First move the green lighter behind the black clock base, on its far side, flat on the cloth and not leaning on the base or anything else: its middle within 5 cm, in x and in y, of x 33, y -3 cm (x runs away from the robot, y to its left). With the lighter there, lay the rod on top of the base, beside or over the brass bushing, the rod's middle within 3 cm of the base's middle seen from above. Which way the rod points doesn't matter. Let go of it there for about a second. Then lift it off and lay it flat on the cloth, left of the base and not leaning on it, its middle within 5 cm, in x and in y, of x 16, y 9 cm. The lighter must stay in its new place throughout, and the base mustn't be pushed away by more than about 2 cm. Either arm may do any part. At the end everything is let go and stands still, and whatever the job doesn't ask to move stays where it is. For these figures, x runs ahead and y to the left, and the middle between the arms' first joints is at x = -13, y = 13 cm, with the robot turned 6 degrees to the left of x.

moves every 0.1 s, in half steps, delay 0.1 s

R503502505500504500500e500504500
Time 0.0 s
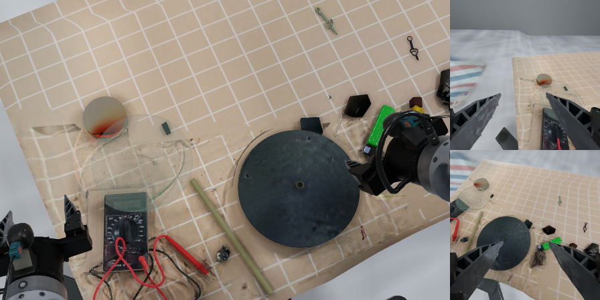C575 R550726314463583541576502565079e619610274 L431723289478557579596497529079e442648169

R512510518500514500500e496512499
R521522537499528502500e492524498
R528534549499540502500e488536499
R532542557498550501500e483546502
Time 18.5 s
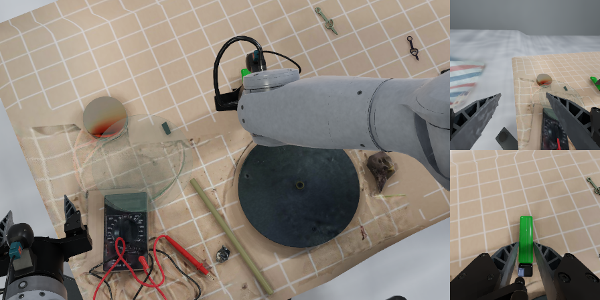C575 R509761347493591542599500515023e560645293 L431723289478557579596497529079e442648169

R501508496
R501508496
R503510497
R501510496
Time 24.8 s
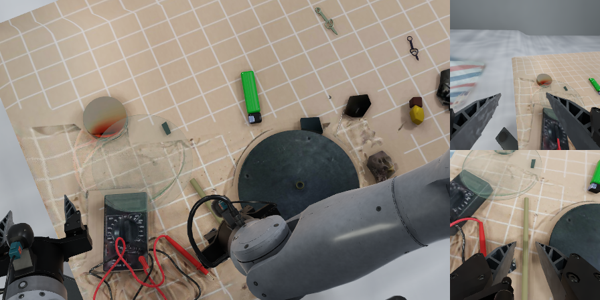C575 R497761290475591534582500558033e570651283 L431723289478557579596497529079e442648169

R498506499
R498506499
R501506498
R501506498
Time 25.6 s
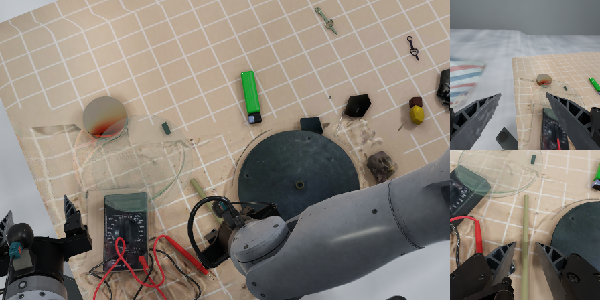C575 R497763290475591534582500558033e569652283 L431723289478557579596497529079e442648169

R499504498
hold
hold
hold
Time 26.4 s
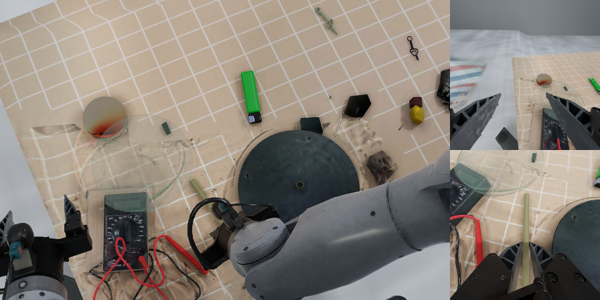C575 R496764289475591534582500558010e568652282 L431723289478557579596497529079e442648169

R501500502500500500491
R501500502500500500491
R500498500
R500494500
R503494503500510500491
R507498506500518500491
R506500502500520500491
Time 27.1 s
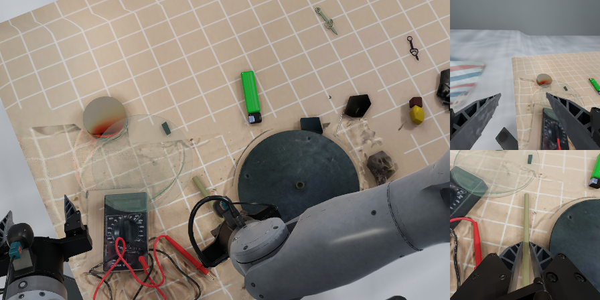C575 R497763290477591536584500554010e569652282 L431723289478557579596497529079e442648169

R506500500500522500491
R502480499500512500491
R499462496
R513440514
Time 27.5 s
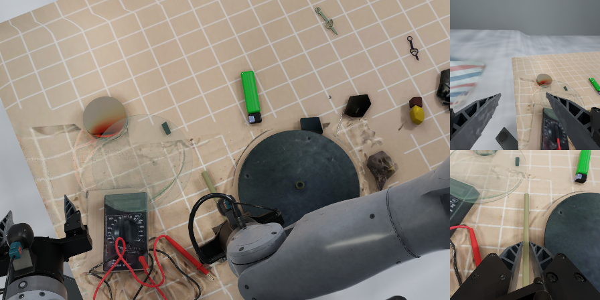C575 R499761290482591538590499544010e570652281 L431723289478557579596497529079e442648169

R530424533
R544430545
R545442546
R529468529
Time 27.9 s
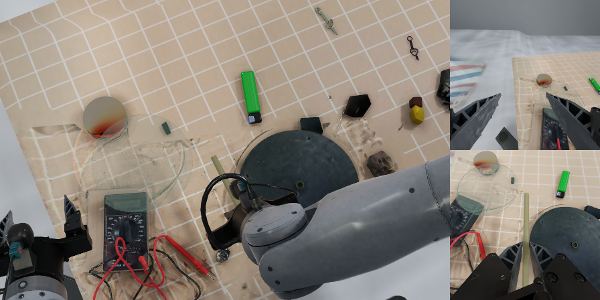C575 R504748295481591538589500545010e579646286 L431723289478557579596497529079e442648169

R510488515
hold
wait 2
R531516529496516499491e511496499
R595546582488544497491e526488495
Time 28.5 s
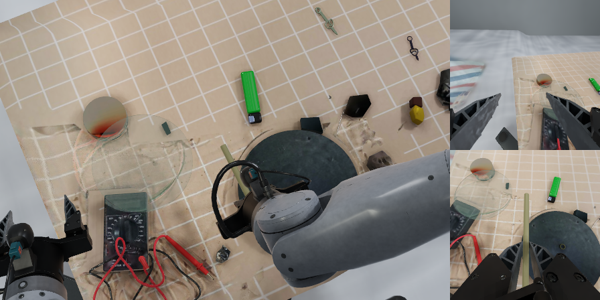C575 R508746298482591538591500542010e583643288 L431723289478557579596497529079e442648169

R620552600491550493491e533486495
R577526561500526494491e518492495
R520508510
R502502494
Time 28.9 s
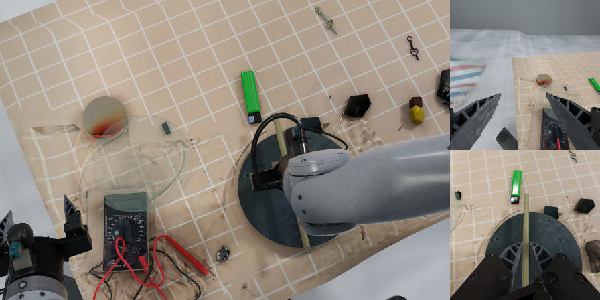C575 R523752312493593537598499520010e587641287 L431723289478557579596497529079e442648169

hold
hold
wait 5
R499506502
R499512502
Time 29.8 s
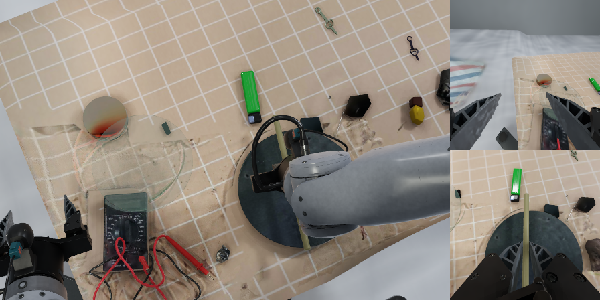C575 R523753312493593536598500520010e587641287 L431723289478557579596497529079e442648169

R502514501
R502512501
R502510501
R500510500
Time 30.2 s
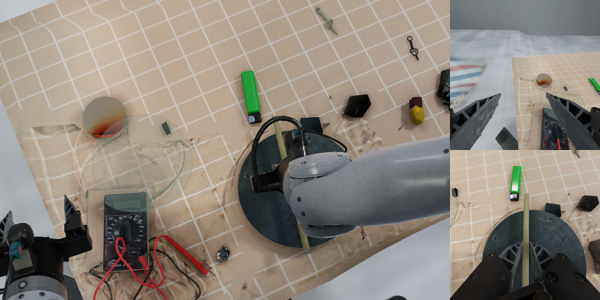C575 R523755312493593536598500520010e586642287 L431723289478557579596497529079e442648169

R500510500
R501510498
R502508499
R502508499
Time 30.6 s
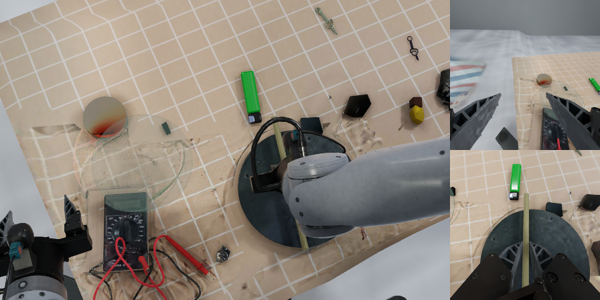C575 R523756312493593536598500520010e585643286 L431723289478557579596497529079e442648169

R502506499
R501506498
R501508498
R501508498
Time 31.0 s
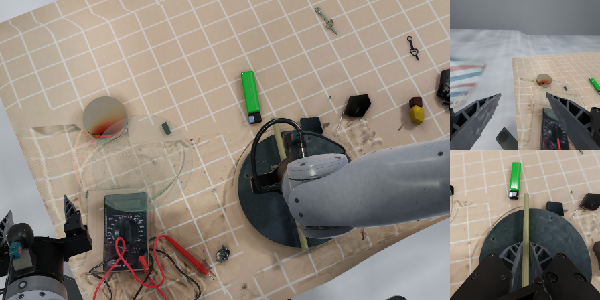C575 R523757312493593536598500520010e585643286 L431723289478557579596497529079e442648169

R502508499
R502508501
R502508499
R501508498
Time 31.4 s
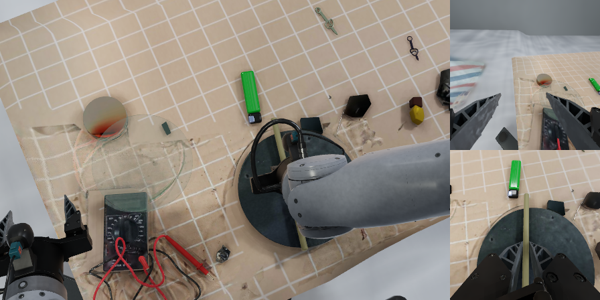C575 R523758312493593536598500520010e584644286 L431723289478557579596497529079e442648169

R501508498
R502506499
R502504499
hold
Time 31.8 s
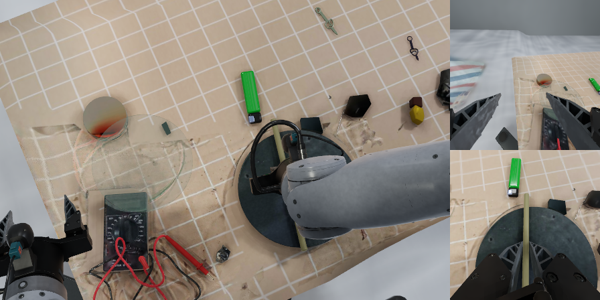C575 R523759312493593536598500520010e584644286 L431723289478557579596497529079e442648169

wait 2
R500500500500500500536
R500500500500500500536
R500500500500500500527
R500500500500500500507
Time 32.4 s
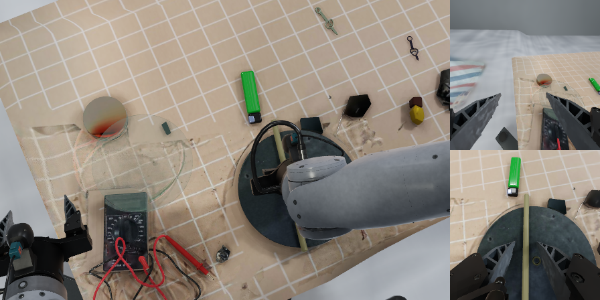C575 R523760312493593536598500520041e584644286 L431723289478557579596497529079e442648169

hold
hold
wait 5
R500500500500500500460
R500500500500500500460
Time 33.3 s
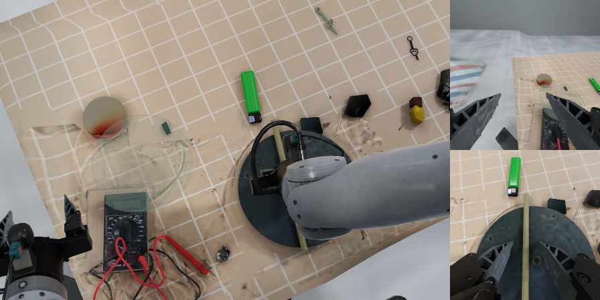C575 R523760312493593536598500520037e584644286 L431723289478557579596497529079e442648169

R500500500500500500470
R500500500500500500490
R500500500500500500491
R500500500500500500491
R492482500
R486466498
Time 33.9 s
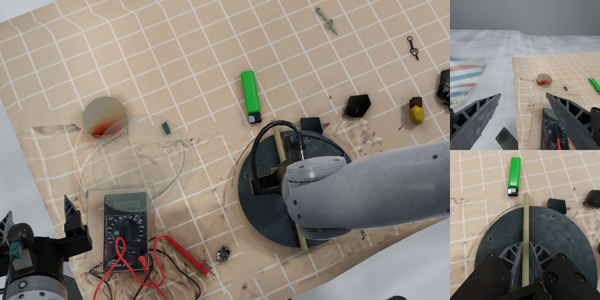C575 R523759312493593536598499520010e584644286 L431723289478557579596497529079e442648169

R461454498501496502491
R442450499504492501491
R442458499505490504491
R451470497503492505491
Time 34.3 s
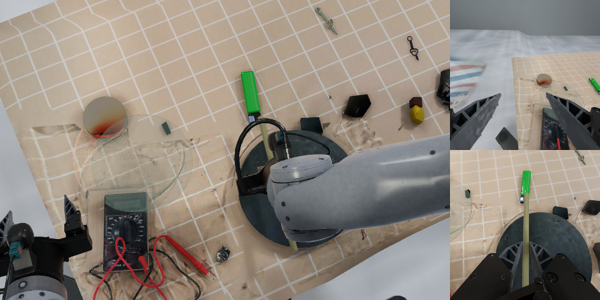C575 R516751311492592537597499523010e583643287 L431723289478557579596497529079e442648169

R468484497502494501491
R467488499502494501491
R468496497502494501491
R467500499504494501491
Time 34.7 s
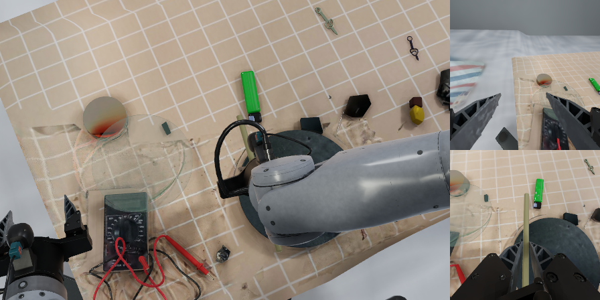C575 R509748310489592538596500527010e580644288 L431723289478557579596497529079e442648169

R469506498502494501491
R471510498502494501491
R473512501
R473514499502496501491
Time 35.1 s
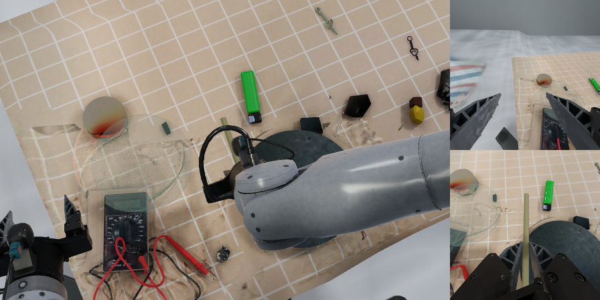C575 R503750309487591539595500531010e576646288 L431723289478557579596497529079e442648169

R473514499
R476516497
R482510499
R486510498
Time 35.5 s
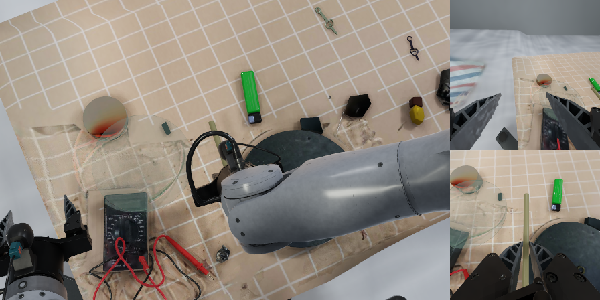C575 R499753309487591540595500532010e571648287 L431723289478557579596497529079e442648169

R486512498
R486512498
R488512497
R492514498
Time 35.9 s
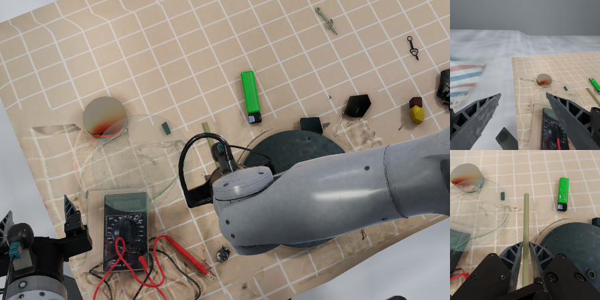C575 R496755309486591540595500532010e568650286 L431723289478557579596497529079e442648169

R495516496
R495514496
R495512496
R497510497
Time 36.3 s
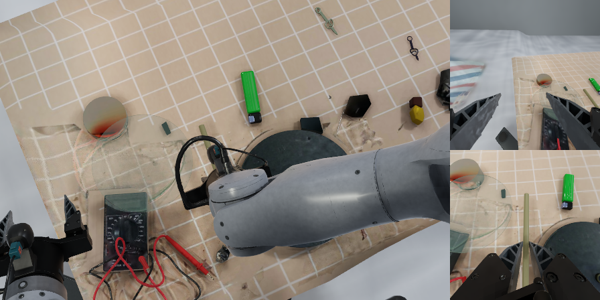C575 R495758309486591540595500532010e565651285 L431723289478557579596497529079e442648169

R499510498
R501510498
R499510498
R499508498
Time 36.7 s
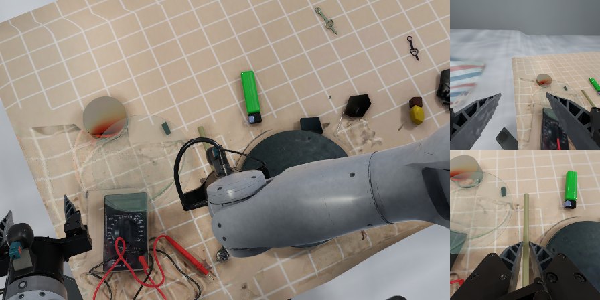C575 R494759309486591540595500532010e564651285 L431723289478557579596497529079e442648169

R499506498
R501506498
R501508498
R501508498
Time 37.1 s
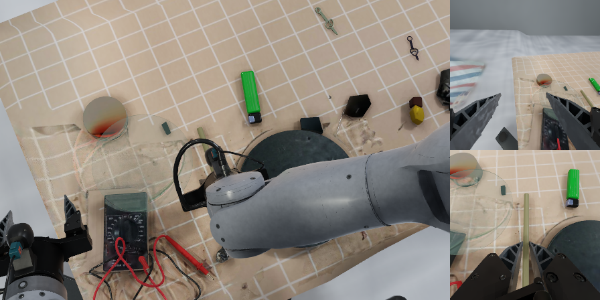C575 R494761309486591540595500532010e563652284 L431723289478557579596497529079e442648169

R501506498
R501506498
R501506498
R501506498
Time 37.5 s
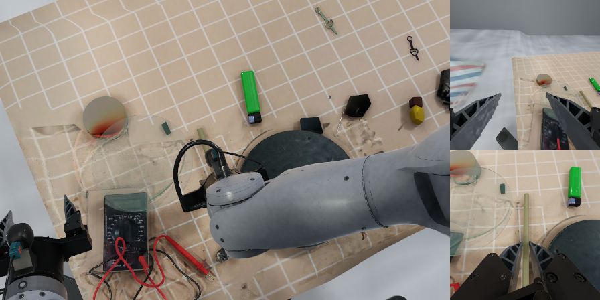C575 R494762309486591540595500532010e562652283 L431723289478557579596497529079e442648169

R501508498
R502508499
R502506499
R501504498
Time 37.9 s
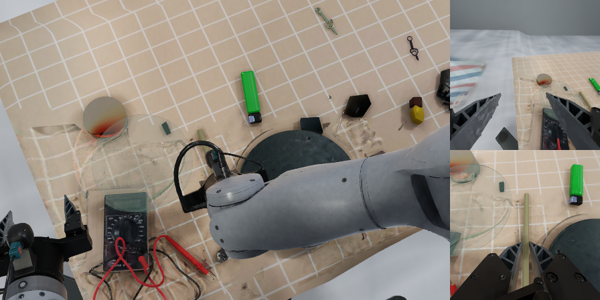C575 R494763309486591540595500532010e562653283 L431723289478557579596497529079e442648169

hold
hold
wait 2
R500500500500498500521
R500500500500498500521
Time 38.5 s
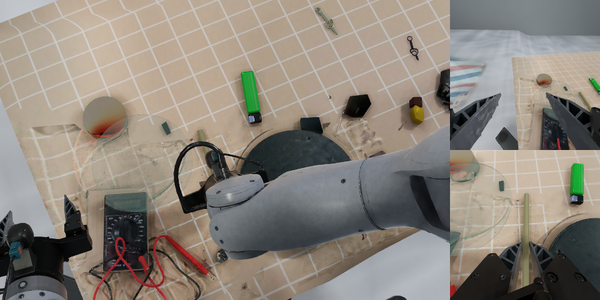C575 R494763309486591540595500533012e561653283 L431723289478557579596497529079e442648169

R502498501500500500515
hold
R500482500
R500466500
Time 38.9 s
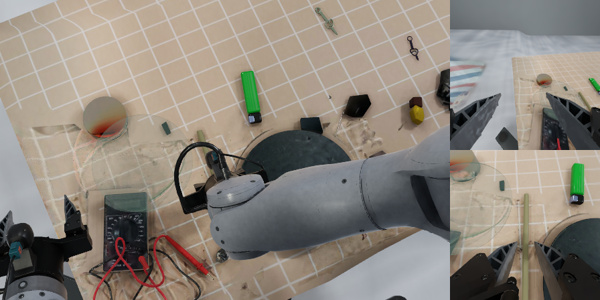C575 R494763308486591540594500533029e562652283 L431723289478557579596497529079e442648169

R507442504
R515424506
R539420509
R558422508
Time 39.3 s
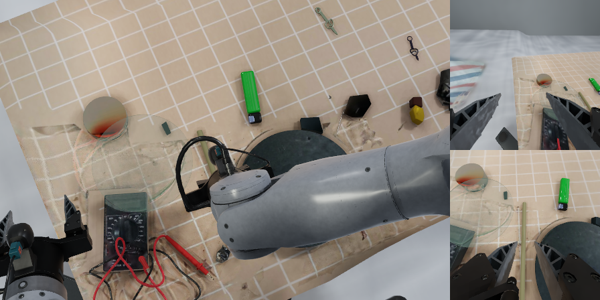C575 R496751307486591540594500533029e570648287 L431723289478557579596497529079e442648169

R573424508
R571424507
R560436508
R552446508
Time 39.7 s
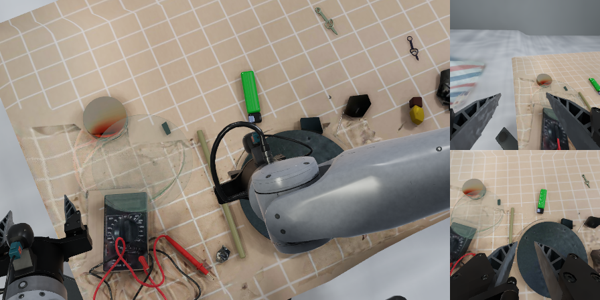C575 R509736308486591539594500533029e585639290 L431723289478557579596497529079e442648169

R529468506
R511488505
R499496504
R499496502
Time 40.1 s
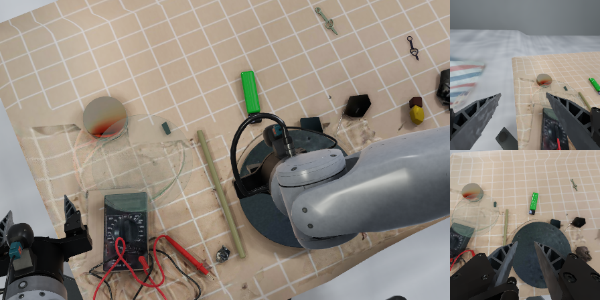C575 R514731308486591540594500533029e592635291 L431723289478557579596497529079e442648169

R499496502
R499498502
R499498504
hold
hold
